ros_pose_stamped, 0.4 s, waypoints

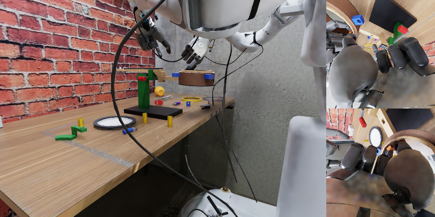R 402 24 222, 71 1 -71, 0 -100 -1, 11, tips -59 -153 225, -58 -172 225, -30 -140 134, -6 -137 139, 10 -146 127. L 468 119 299, -34 -31 -89, 88 -43 -19, 53, tips -66 140 220, -64 204 220, -28 153 120, -7 157 116, 12 161 110. Camera 28 820 242, 52 -83 -22, -85 -53 0
right_pose: {position: {x: 0.4023, y: 0.0241, z: 0.2220}, orientation: {x: -0.924, y: 0.001, z: -0.383, w: 0.007}}
right_gripper: {position: 0.0112}
right_thumb: {thumb_x: -0.0587, thumb_y: -0.1526, thumb_z: 0.2253}
right_index: {index_x: -0.0581, index_y: -0.1716, index_z: 0.2249}
right_middle: {middle_x: -0.0296, middle_y: -0.1398, middle_z: 0.1343}
right_ring: {ring_x: -0.0060, ring_y: -0.1370, ring_z: 0.1394}
right_little: {little_x: 0.0096, little_y: -0.1465, little_z: 0.1271}
left_pose: {position: {x: 0.4676, y: 0.1192, z: 0.2987}, orientation: {x: 0.811, y: 0.534, z: -0.236, w: 0.037}}
left_gripper: {position: 0.0530}
left_thumb: {thumb_x: -0.0659, thumb_y: 0.1395, thumb_z: 0.2198}
left_index: {index_x: -0.0644, index_y: 0.2044, index_z: 0.2201}
left_middle: {middle_x: -0.0280, middle_y: 0.1533, middle_z: 0.1197}
left_ring: {ring_x: -0.0075, ring_y: 0.1570, ring_z: 0.1163}
left_little: {little_x: 0.0119, little_y: 0.1612, little_z: 0.1100}

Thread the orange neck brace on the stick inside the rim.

right_pose: {position: {x: 0.4216, y: 0.0230, z: 0.2223}, orientation: {x: -0.921, y: 0.002, z: -0.389, w: 0.004}}
right_gripper: {position: 0.0000}
right_thumb: {thumb_x: -0.0586, thumb_y: -0.1525, thumb_z: 0.2253}
right_index: {index_x: -0.0581, index_y: -0.1714, index_z: 0.2248}
right_middle: {middle_x: -0.0296, middle_y: -0.1398, middle_z: 0.1342}
left_pose: {position: {x: 0.4678, y: 0.1196, z: 0.2989}, orientation: {x: 0.811, y: 0.534, z: -0.235, w: 0.037}}
left_gripper: {position: 0.0556}
left_thumb: {thumb_x: -0.0660, thumb_y: 0.1396, thumb_z: 0.2198}
left_index: {index_x: -0.0643, index_y: 0.2040, index_z: 0.2201}
